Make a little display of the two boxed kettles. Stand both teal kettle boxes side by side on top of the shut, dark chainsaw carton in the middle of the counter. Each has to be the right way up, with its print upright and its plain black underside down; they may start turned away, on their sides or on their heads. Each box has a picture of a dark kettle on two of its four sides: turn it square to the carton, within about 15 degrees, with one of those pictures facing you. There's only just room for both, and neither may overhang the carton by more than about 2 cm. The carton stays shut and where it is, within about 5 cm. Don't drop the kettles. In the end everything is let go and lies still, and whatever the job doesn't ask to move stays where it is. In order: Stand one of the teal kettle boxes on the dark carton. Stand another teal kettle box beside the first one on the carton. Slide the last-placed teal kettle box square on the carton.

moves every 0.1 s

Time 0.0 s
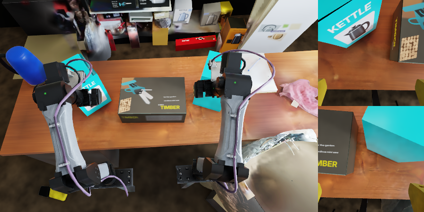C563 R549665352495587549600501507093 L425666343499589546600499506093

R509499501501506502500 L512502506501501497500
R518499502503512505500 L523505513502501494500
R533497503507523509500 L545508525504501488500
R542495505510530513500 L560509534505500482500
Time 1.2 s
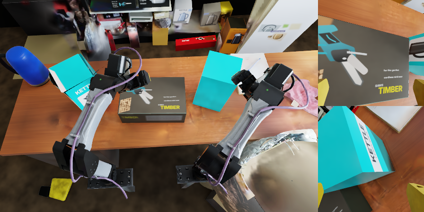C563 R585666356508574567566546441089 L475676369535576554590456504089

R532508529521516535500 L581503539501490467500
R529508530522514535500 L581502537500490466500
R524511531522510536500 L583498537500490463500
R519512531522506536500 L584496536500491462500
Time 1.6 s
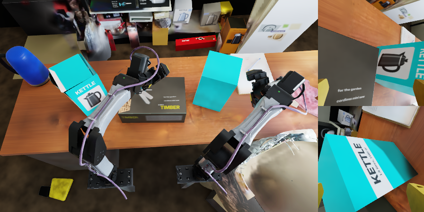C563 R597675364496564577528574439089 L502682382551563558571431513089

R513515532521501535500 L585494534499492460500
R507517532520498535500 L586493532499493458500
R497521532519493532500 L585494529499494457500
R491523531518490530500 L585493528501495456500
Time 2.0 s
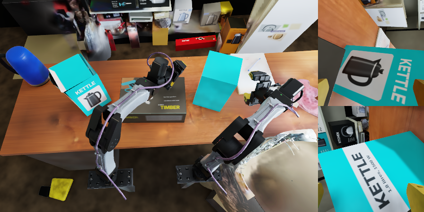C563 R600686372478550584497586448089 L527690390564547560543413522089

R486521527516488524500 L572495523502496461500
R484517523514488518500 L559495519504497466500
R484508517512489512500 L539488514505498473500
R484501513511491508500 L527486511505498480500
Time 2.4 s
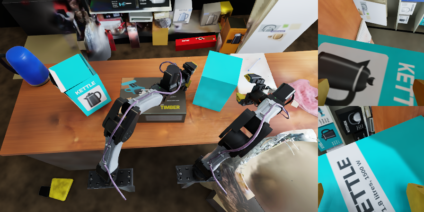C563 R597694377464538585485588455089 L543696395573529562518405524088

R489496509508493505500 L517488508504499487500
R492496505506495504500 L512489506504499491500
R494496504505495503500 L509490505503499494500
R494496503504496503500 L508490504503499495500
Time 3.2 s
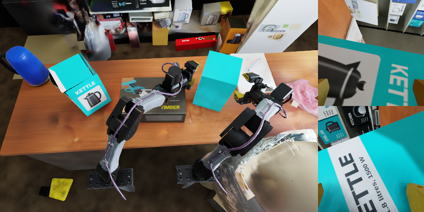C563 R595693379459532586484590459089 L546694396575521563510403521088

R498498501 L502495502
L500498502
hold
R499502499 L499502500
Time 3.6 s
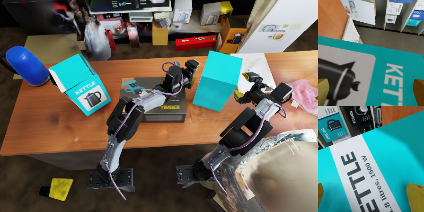C563 R594693379458530586483590460089 L546693397575519563508402520088

L499502500
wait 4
L499502500
hold
R489498506 L514503493
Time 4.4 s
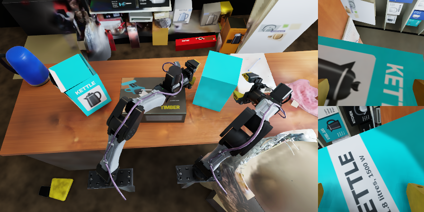C563 R594694379458530586483590460089 L547693397575520564509402520088

R478498511499500498500 L529503486500501501500
R466494511500495502500 L545501466499510500500
R464484507503492503500 L553498448499519498500
R455473504507485507500 L556479433501528493500
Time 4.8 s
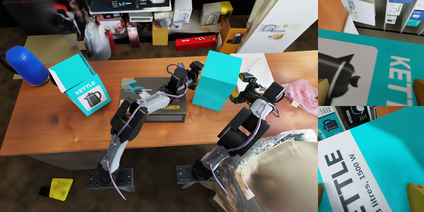C563 R589696381458532585482589458089 L552693395574519565509402519088

R442464504511478510500 L569461413505537489500
R441447503515477507500 L568429411511538484500
R439429502518475505500 L566398409517538479500
R438413500518476504500 L564384407516537479500
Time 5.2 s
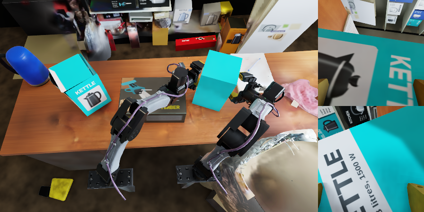C563 R589696381458533585482589457089 L552693395574520565510402519088

R436398499518477503500 L561371405516536478500
R429384495518474504500 L554359398515532478500
R422377491518471505500 L546351391514528479500
R411378486517467508500 L537351385512525480500
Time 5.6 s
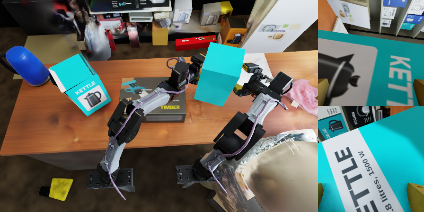C563 R589677382461533586486590459089 L551679395570517569506402518088

R404383480516464510500 L533354381512523480500
R393390474515461512500 L527365382511521479500
R385396469514459515500 L521376385509520479500
R375407466513456517500 L514393389507518479500
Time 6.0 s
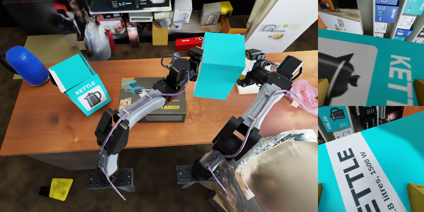C563 R583659382457534583494591460089 L544661388560515579503401517088

R368415464512455520500 L511406394506516479500
R365426464512453522500 L506420403505513479500
R364434464511452523500 L505432411505511479500
R363440463510450524500 L506443419504508478500
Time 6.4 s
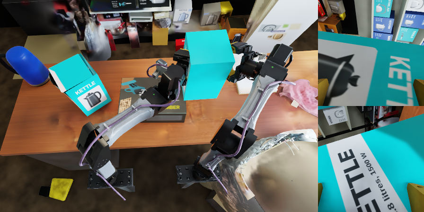C563 R563650381442537573504590457089 L523652377534518592499402519088

R364444462509449525500 L506452428504506478500
R368454463507449526500 L509465438503504477500
R372460461504450527500 L512477448503503477500
R383466461502454528500 L521485457503504476500
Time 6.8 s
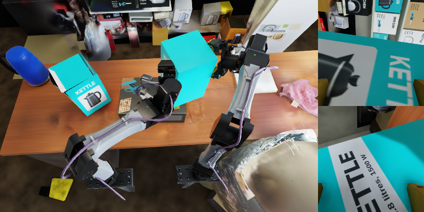C563 R542653384425538554517590460089 L506654367502519598494402519088

R394469461499458528500 L528490466503506475500
R411471457497466527500 L540491473504515475500
R424471454494472527500 L548491478504523476500
R435474452492477525500 L555496482503529478500
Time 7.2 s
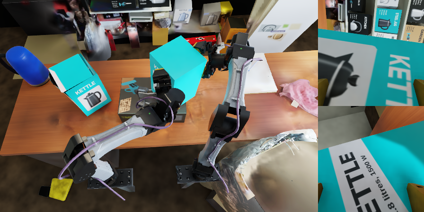C563 R533660387417539540524590464089 L500661363487518597491402517088

R440480453490480524500 L559501483501531482500
R448485460490483520500 L553504486499528487500
R455489467489486516500 L545506488497525491500
R468495476492490510500 L529505490498517494500
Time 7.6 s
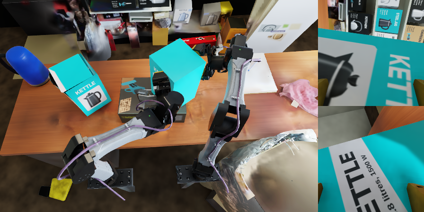C563 R532663386416538539525590465089 L500663362487518598490402517088

R480502485495493505500 L512504491499509497500
R490505493497494503500 L500503489499505499500
R501508500498495500500 L489502486499502500500
R500507499497495500500 L490502486
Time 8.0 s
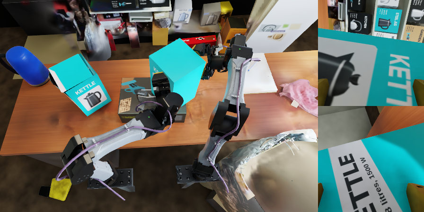C563 R533664388415537537525591467089 L499663361488517598490402516088

R498505496497496500500 L491502488
R497500492497498501500 L493502492
R497497493 L493504493
R498497493 L493504493
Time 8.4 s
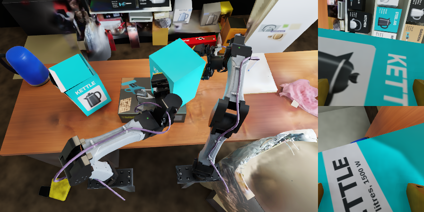C563 R533666388415538536526590466089 L499663360488517598490402516088

R498497493 L493504493
R498497494 L495503494
R498497495 L497503496
R498497495 L499504498
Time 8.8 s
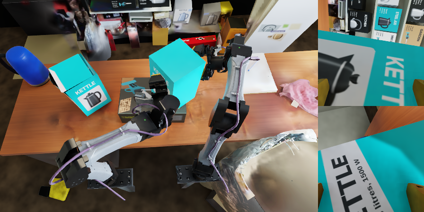C563 R532665387414538535526590465089 L497663359489518598489402517088

R499497496 L500505499
R499497497 L500503499
R499498498
hold
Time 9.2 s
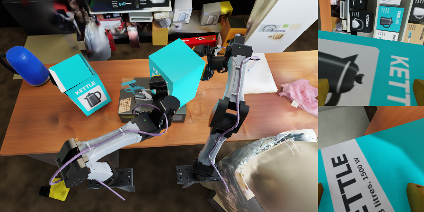C563 R532665386414538534526590465089 L497664358490519598491402518088

hold
hold
R509501499497505497500 L488499504
R518503497494511495500 L475498508500501498500
R535507492487524492500 L457496517501503498500
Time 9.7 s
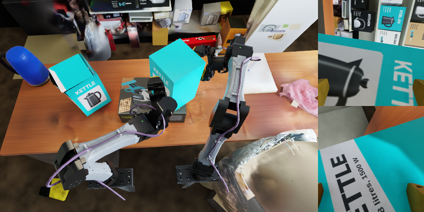C563 R534666386416541536526588460089 L493666358491521597491402520088

R548509488482534489500 L444491528502503497500
R557510485480544488500 L449488536504507499500
R558511486481548487500 L462488540506511500500
R552515484483552488500 L480489546508517503500
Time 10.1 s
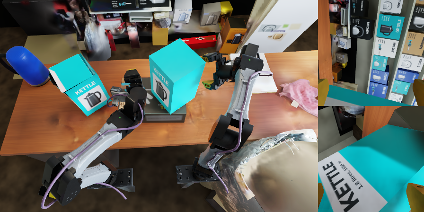C563 R546668376436558551515574435089 L472665368490520597489402519088

R549514483486555488500 L490488551511522505500
R543512479492556486500 L503485557514528505500
R539506478499557484500 L514487561517533506500
R531502478507553484500 L527488559520539505500
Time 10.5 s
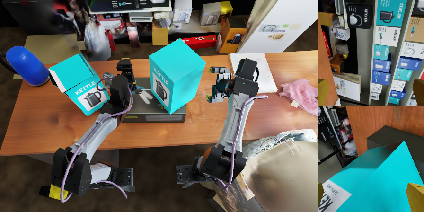C563 R552673365466571562494564423089 L466668383505518598496402518088

R525498481514550484500 L535479556524544503500
R520495487521544486500 L543469547529548498500
R516492492527540487500 L548464538532551495500
R509490500531534491500 L552470521532553493500
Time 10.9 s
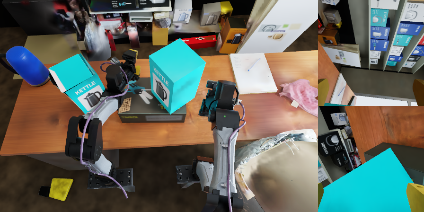C563 R548678352499566575481573435089 L476674403549506587499400507088

R502487506534529494500 L554478508530555492500
R494484514536523498500 L554484491526556491500
R486482518536518502500 L552489479523556492500
R485478519534515504500 L544492470518550495500
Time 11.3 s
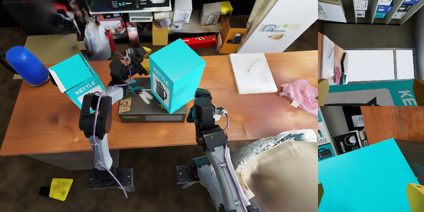C563 R537682350504550587482586452089 L492676406585488551488401496088

R484475519532513506500 L538495465515545498500
R492473516528513507500 L527497468512534500500
R498473514525513508500 L522499473510526501500
R507473511521513508500 L512501482507516501500
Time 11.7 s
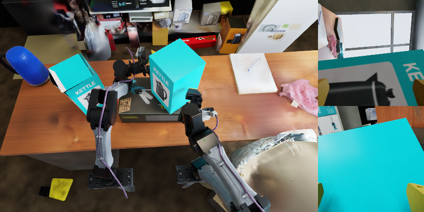C563 R530681352503538593481591463089 L501676398596484521485401494088

R510476510517512508500 L505502492506509501500
R512480508514511507500 L501502499505504500500
R511482507513510507500 L500503503504502500500
R511484506512510506500 L500504504504501500500
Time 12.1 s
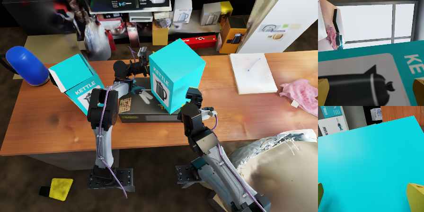C563 R529679353505533594479593468089 L502675395598485513485401493088

R511485506512510506500 L500504505504500499500
R509485505511508506500 L499504505
R506483505510506505500 L499502503
R503484505508504504500 L499500502
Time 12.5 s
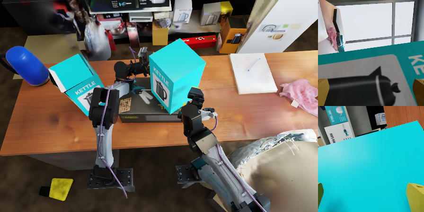C563 R532678354510529595474593475089 L502677396598484512485402491088

R501487504506502503500 L499497501
R500491502504501502500 L499498501
R499494501 L499500502
R499498501 L499500502
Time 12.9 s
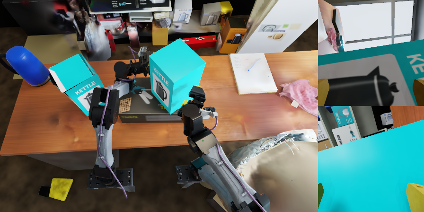C563 R532676355512525596472594480089 L502676396598484512485402489088

hold
hold
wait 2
R490501510500498499500 L507502487499500501500
R482502521 L515504472498501502500
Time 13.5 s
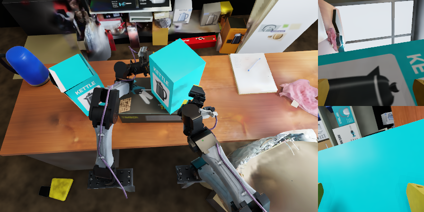C563 R532675355512524596471594480089 L502676396598484512485402489088

R471497522501492501500 L524506454502510504500
R466488518504487505500 L533496441507519506500
R460467511511481510500 L533481433517525505500
R448451510516474514500 L539477415521533507500
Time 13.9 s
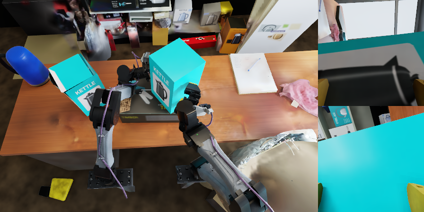C563 R529678359513526596473594478089 L505681391598486511487401491088

R450428509522473516500 L538458414524531505500
R451405507529472518500 L536439413529530503500
R452398507529468515500 L533431410528527503500
R454394507529463513500 L530425407529525502500
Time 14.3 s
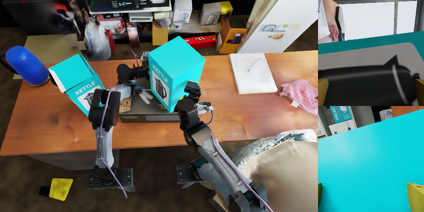C563 R529674360509525596473594478089 L505678392598486513487401491088

R451396508528457509500 L526426404529521502500
R447403508527452506500 L522434401528519502500
R441412508526448504500 L520444402525516502500
R436420508525445502500 L520451404524515502500
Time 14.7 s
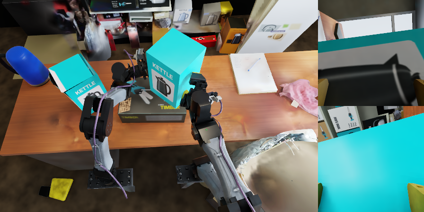C563 R531666363496523597478595476089 L501669389595485526488402485088

R431428509523441500500 L523455408522513502500
R429433509523438499500 L527455410522512501500
R428439509522434498500 L533455413522510500500
R427445509522429497500 L539454415523508499500
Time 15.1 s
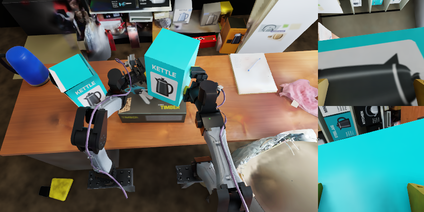C563 R530668371478530593485593467089 L494670387585489552495401487088

R430453508522429498500 L548457418523509498500
R432459505522428499500 L555457420525511497500
R431466500522431501500 L559463423525519497500
R430473496522433503500 L561469424525525498500
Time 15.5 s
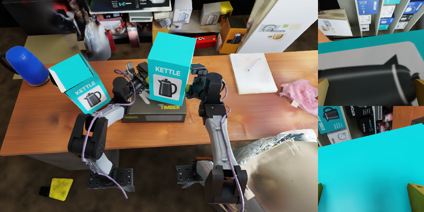C563 R532674377469536588490591459089 L493677386571494571499400492088

R429479491520435505500 L562476425523530499500
R429486488519438507500 L564484426521533501500
R439492490515447507500 L558490436517531502500
R448500492510455507500 L552497445512528503500
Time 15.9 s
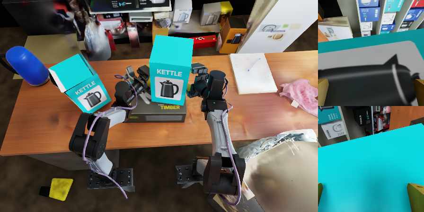C563 R532677381459535584495591459089 L492680386566493575500400491088

R465501497508469504500 L536496460510519503500
R482501500505484501500 L520493476508509501500
R496500500503491499500 L506491483508505501500
R509501502502496498500 L492490491507501500500
